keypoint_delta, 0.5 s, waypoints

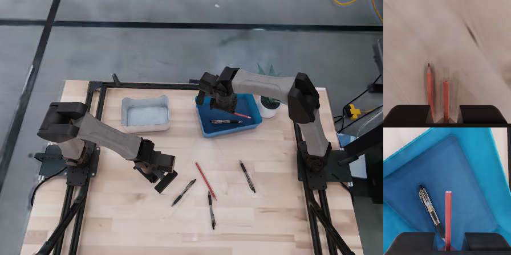R 197 955 514, 10 99 12, 31 -15 94, 6. L -160 1007 296, 1 100 1, -66 1 -75, 6. Camera 1031, 2 91 42, 100 -3 0

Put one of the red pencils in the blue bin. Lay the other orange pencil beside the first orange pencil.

R497543512494499512490500501 L499511503500500505493500496
